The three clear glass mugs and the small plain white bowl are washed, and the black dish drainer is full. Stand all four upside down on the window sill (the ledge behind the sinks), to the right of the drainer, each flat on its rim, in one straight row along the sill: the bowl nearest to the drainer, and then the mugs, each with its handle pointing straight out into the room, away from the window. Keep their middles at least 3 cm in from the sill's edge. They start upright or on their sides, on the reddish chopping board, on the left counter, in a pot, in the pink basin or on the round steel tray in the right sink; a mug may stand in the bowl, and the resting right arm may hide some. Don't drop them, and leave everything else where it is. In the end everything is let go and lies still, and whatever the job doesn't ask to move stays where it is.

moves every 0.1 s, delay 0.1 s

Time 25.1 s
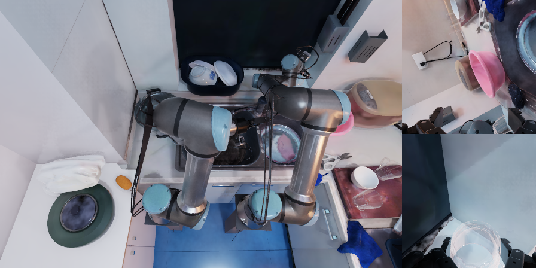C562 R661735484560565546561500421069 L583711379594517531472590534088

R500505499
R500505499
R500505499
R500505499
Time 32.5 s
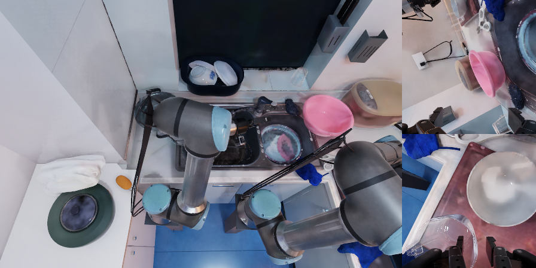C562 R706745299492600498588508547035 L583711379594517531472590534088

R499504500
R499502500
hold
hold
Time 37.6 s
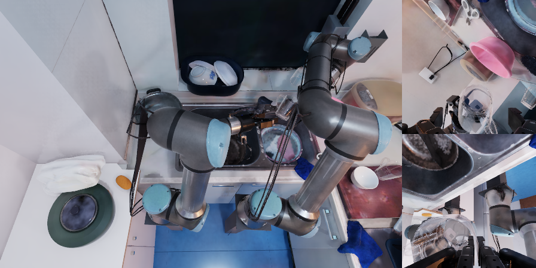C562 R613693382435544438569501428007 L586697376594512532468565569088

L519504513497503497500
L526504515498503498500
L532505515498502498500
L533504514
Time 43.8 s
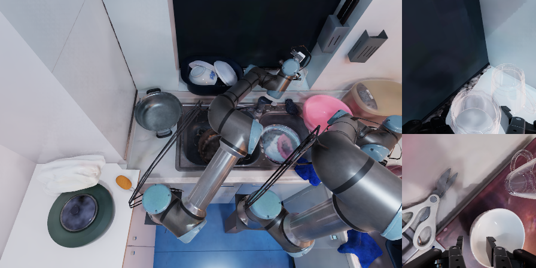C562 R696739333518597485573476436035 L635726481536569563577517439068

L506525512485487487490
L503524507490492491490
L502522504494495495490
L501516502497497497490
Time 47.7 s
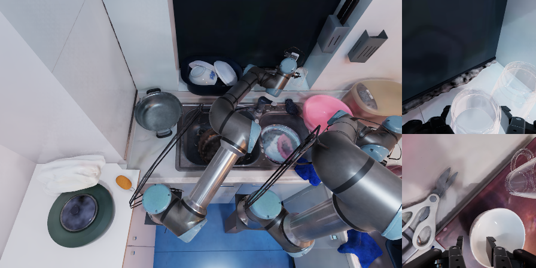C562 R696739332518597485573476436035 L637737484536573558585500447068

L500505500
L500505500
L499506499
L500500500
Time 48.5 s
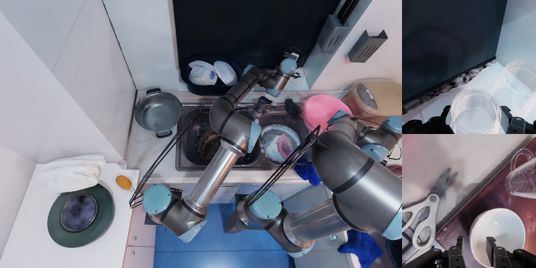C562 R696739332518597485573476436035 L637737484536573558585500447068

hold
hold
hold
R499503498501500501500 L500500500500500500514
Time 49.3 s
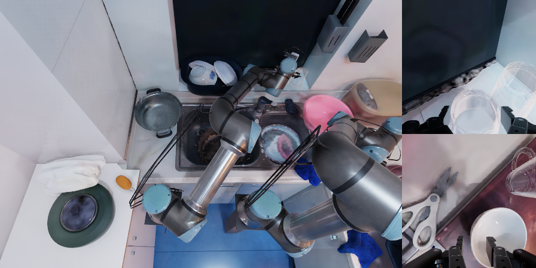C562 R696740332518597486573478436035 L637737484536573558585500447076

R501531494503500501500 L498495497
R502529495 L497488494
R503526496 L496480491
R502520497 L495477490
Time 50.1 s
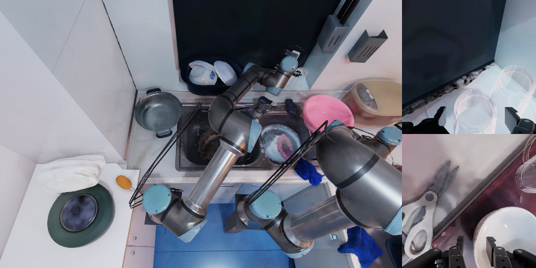C562 R697751330517598489573480435035 L635731481536572559585501447081

R500502499 L499493497
R500502499 L499495498
L500497499
L500498499
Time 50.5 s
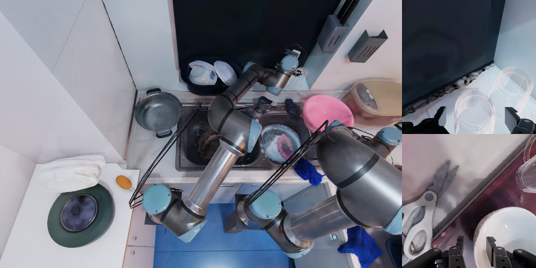C562 R697751330517598489573480435035 L635729481536572559585501447081

L500498499
hold
L500498499
L500498499
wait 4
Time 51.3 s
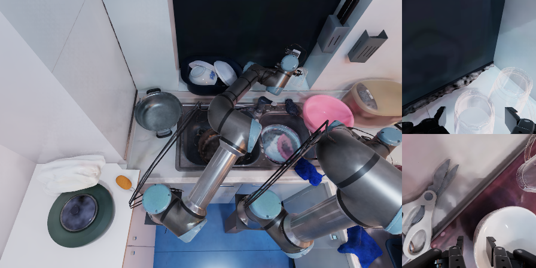C562 R697752330517598489574480435035 L635729481536572559585501447081

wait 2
R500499500500500500464 L499495498499501500507
R500499500500500500464 L497489496498501499507
R500499500500500500464 L489482482492506498507
L481476469486510496507
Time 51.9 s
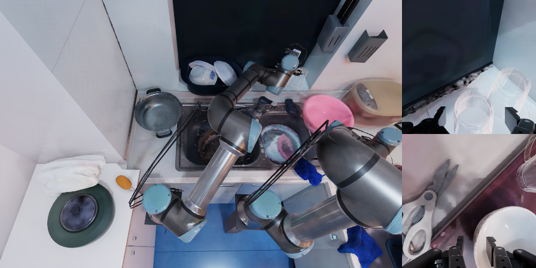C562 R697752330517598489574480435028 L635727480537573558584500446087

R500499500500500500471 L469472450481512495500
R500499500500500500486 L460468435477513493500
R500492500500500500493 L452468423476512492500
R500485501500500500493 L448468415475510491500
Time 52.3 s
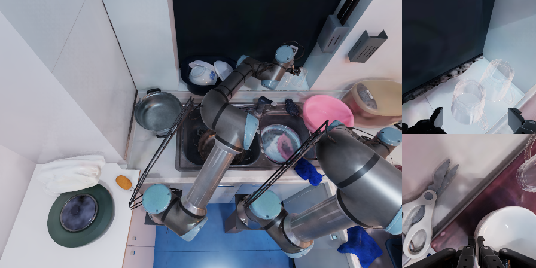C562 R696751330517598489574480435006 L627720468545579541578488439088

R493472505501498505493 L445470410476508490500
R486461509502496510493 L443471407477507490500
R465455521504494519493 L443473406478505489500
R447451532506492525493 L442474406478504489500
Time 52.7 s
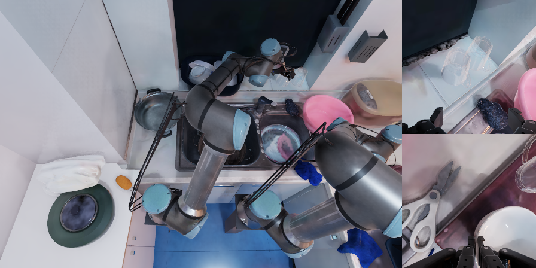C562 R694745331512599490576485436006 L613713447553582522572470438088

R430452542507493529493 L442475405478503488500
R418453549508493530493 L442476405479502488500
R410455553509495529493 L442477405479501487500
R406457555509496527493 L442477405479501486500
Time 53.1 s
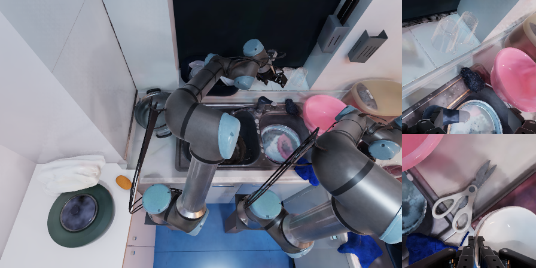C562 R678734342488599497580508441006 L598706425561579506567453443088

R404460557509498526493 L446479412479500485500
R403461558509499525493 L450481418480500485500
R403463558509500524493 L461485435482499486500
R402465559509501523493 L470489451485499488500
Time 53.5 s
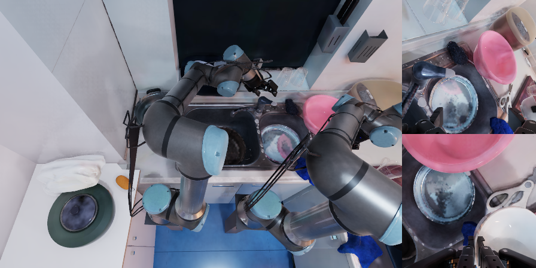C562 R658725355470595504578527444006 L586702407568573494562438451088

R402466559509501522493 L481493469490499492500
R401468559509502522493 L489496482493499495500
R401469559510502521493 L494498491496500497500
R401470559510502521493 L497499496
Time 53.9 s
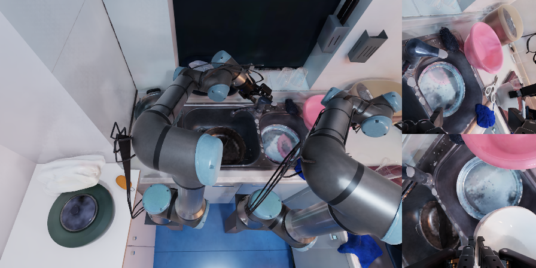C562 R636717370453587513571546446006 L580700398573567487557429458088

R401471559512503521493 L499500498
R401472559512503521493
R407474555512503520493
R414476551512503520493
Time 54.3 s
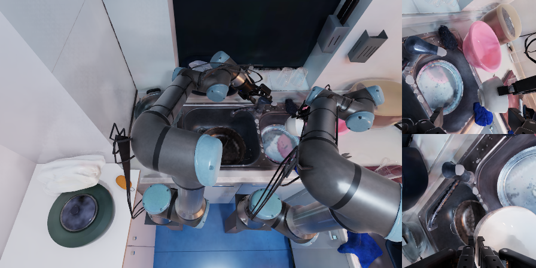C562 R613710386440577522561562450006 L579699397574566486556428459088

R433481539511503517493
R449486529510503515493
R467491518507502510493
R481495510504501506493
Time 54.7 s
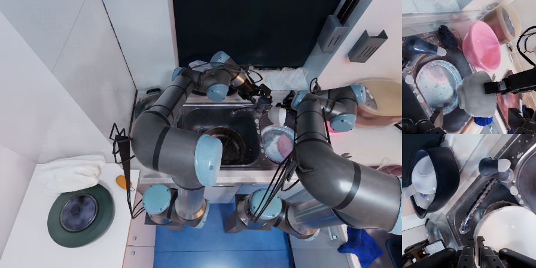C562 R596705397430565531549575456006 L579699397574566486556428459088

R490498505502501503493
R495500502
R497501501
R498501501
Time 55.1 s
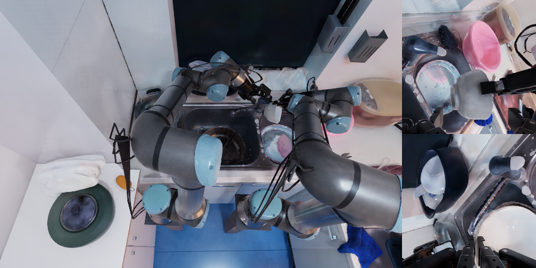C562 R593704399429561534546578457006 L579699397574566486556428459088

hold
hold
hold
L502502500
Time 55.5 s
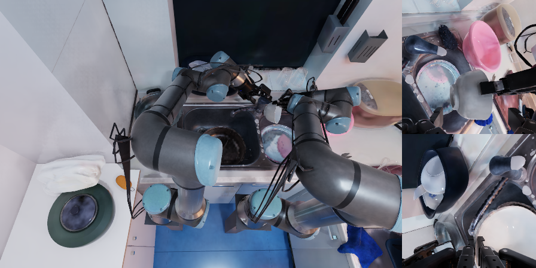C562 R592704399429561534546578457006 L579699397574566486556428459088

L504505499501499500500
L510511498
L516516496502498499500
L522521496
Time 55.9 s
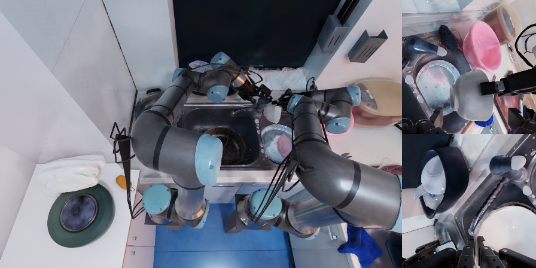C562 R592704399428561534546578457006 L580701397574566487556428459088

L527524495
L528525496
L528524496
L524521496
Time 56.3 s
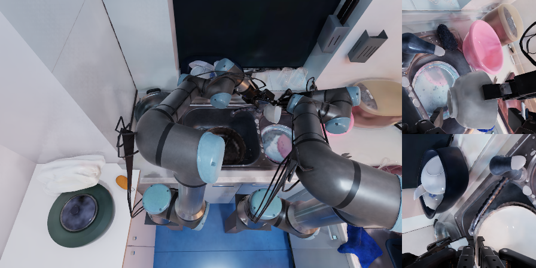C562 R592704399428561534546578457006 L587707396575565488556428459088

L521518497
L515513498
L511510498
L507506499
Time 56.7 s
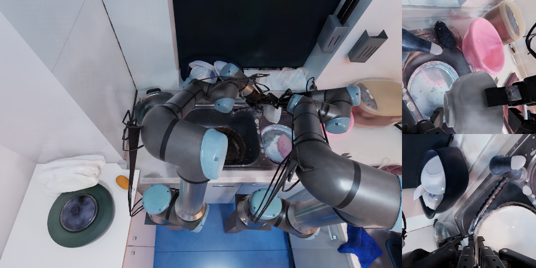C562 R592704399428561534546578457006 L591710395575565488556428459088

L504504499
L503502500
hold
hold
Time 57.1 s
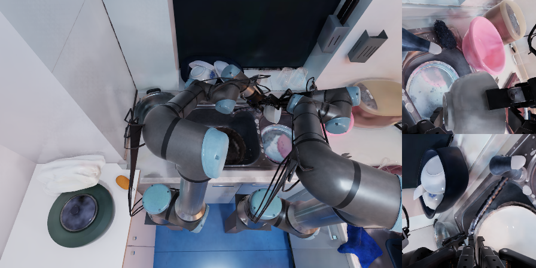C562 R592704399428561534546578457006 L592712395575565488556428459088

hold
hold
L500499500500500500460
L500499500500500500460
L500499500500500500460
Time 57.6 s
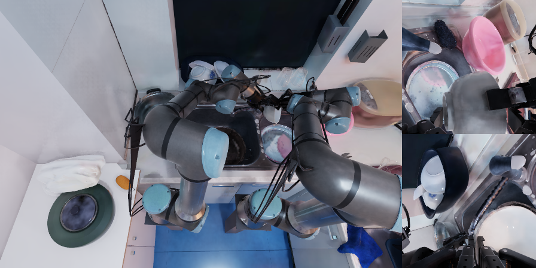C562 R592704399428561534546578457006 L593712395575565488556428459087

hold
L500498500500500500460
L500498500500500500460
L500498500500500500460
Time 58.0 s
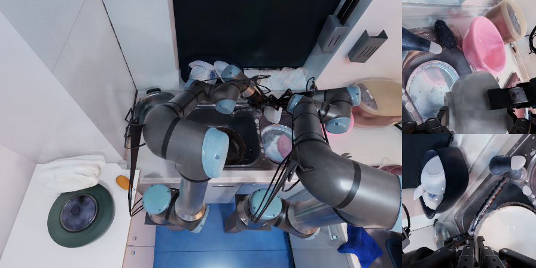C562 R592704399428561534546578457006 L592712395575565488556428459076

hold
hold
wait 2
R500500500500500500529
R500500499500500500529
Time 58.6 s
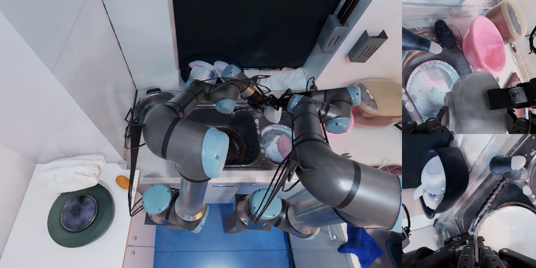C562 R592704399428561534546578457006 L592712395575565488557428460076

R500501499500500500529
R500501500500500500529
R505497497500500500525
R510493495500500500510 L499501501
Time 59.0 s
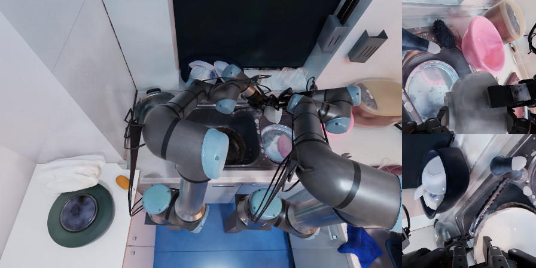C562 R592704399428561534546578457035 L593711395575565488556428459076

R523484490499502501500 L499502500
R533475486498505501500 L499502500
R548479481492517502500 L500502504503501502490
R559485478487528502500 L501502508506502504490
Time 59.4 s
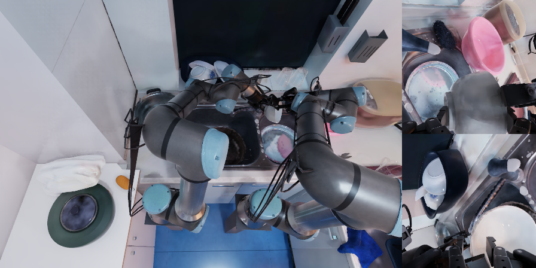C562 R598700396429561535544578455035 L593711395575565488556428459076

R570494474483537503500 L508498523513504510490
R579501471480543503500 L515494536520506515490
R585507467479546504500 L520491554526507522490
R589511465479547504500 L523490568531507528490
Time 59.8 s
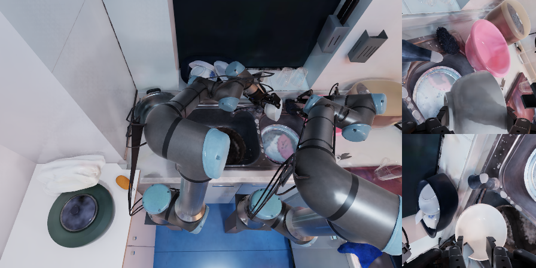C562 R612699391438564545528572436035 L594711399570571493560436451076

R592513464479547504500 L521493579533506532490
R594515463479547504500 L519496586534504535490
R595517462480546504500 L512503589534503538490
R596518462480546503500 L506509591533501540490
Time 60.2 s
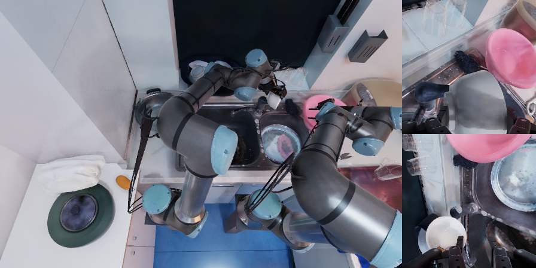C562 R634702381455571554497559420035 L600709417551585512568468434076

R596519461480546503500 L498517590531500541490
R596519461480546503500 L492522589529499542490
R596520460480546503500 L486529587527498543490
R596520460480546503500 L481535585525498544490
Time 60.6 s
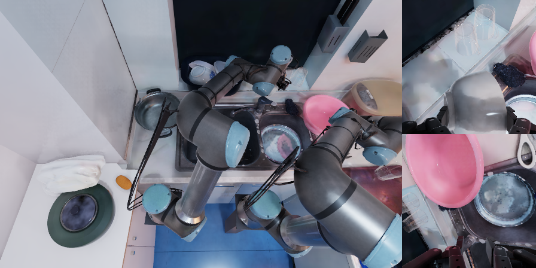C562 R656706372474579555464545418035 L600713439522590537572510431076

R596521460480546503500 L476540580523497545490
R596522460480546504500 L472544576522497546490
R595523460480546504500 L472544566519498543490
R594524460480546504500 L472543558517498541490
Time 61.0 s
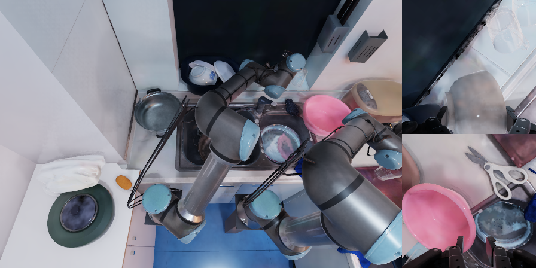C562 R682712360492588546430528434035 L595723462485580558560553441076

R592525459480547503500 L476540546514499537490
R591525459480547503500 L478537538512499534490
R589526459480548503500 L484534526509499528490
R588527460480548504500 L489532517507499523490
